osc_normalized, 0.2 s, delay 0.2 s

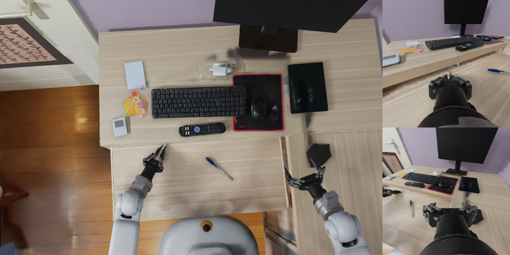R 411 -340 182, 77 21 -61, 26 -96 0, 102. L 526 169 10, 76 -45 -47, -51 -86 0, 10. Camera 368 62 1509, 15 -1 -99, -8 -100 0

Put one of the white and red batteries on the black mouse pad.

[0.000, 0.000, 0.000, 0.000, 0.000, 0.000, -1.00, -0.073, -0.099, 0.162, -0.001, -0.001, -0.002, 1.00]
